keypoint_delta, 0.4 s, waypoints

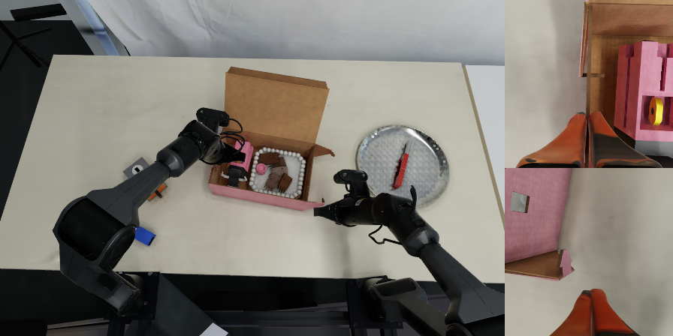R 199 805 196, -29 94 19, 96 29 5, 0. L -98 793 350, 5 96 26, 98 1 -19, 3. Camera 885, 0 93 37, 100 0 0

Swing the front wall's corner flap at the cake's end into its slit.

R467498510500500504500500505 L500503502495501498503502496
